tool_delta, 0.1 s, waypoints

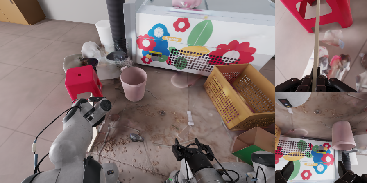R 223 578 185, 0 53 85, -100 1 -1, 89. L -361 856 488, -51 80 32, 85 42 31, 7. Camera 1117, 0 77 64, 100 0 0

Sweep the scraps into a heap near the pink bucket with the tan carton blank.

L502547482497499502493
